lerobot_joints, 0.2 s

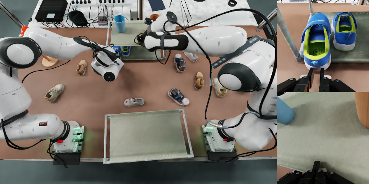R joints 41 35 -1 -92 26 159 17, 627 13 203, 34 46 -82, 12 -89 -44, 0. L joints 5 41 -41 -124 124 131 -132, 564 214 35, 75 2 -66, 0 -100 -3, 16. Camera -50 18 932, 35 1 -94, -1 -100 -1
{"right_j1.pos": 41.0, "right_j2.pos": 35.0, "right_j3.pos": -0.9, "right_j4.pos": -92.1, "right_j5.pos": 26.1, "right_j6.pos": 159.5, "right_j7.pos": 16.7, "right_grip.pos": 0, "left_j1.pos": 4.9, "left_j2.pos": 40.6, "left_j3.pos": -40.7, "left_j4.pos": -124.0, "left_j5.pos": 124.3, "left_j6.pos": 131.2, "left_j7.pos": -132.3, "left_grip.pos": 18}

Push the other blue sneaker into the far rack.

{"right_j1.pos": 40.6, "right_j2.pos": 36.3, "right_j3.pos": -0.5, "right_j4.pos": -90.9, "right_j5.pos": 26.2, "right_j6.pos": 158.0, "right_j7.pos": 16.6, "right_grip.pos": 0, "left_j1.pos": 5.1, "left_j2.pos": 40.2, "left_j3.pos": -40.8, "left_j4.pos": -124.1, "left_j5.pos": 124.3, "left_j6.pos": 131.0, "left_j7.pos": -132.9, "left_grip.pos": 18}
